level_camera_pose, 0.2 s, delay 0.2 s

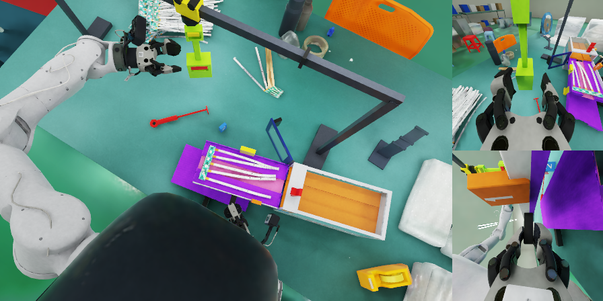R 17 868 26, -40 1 92, 0 100 -1, 19. L -142 685 447, 99 10 6, 6 -1 -100, 55. Camera 982, 0 97 24, 100 0 0
R504717256460501592500600499019 L464671362599510506506499400055

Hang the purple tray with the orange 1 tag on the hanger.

R504717256460501592500600499000 L467665364600501505505499400055
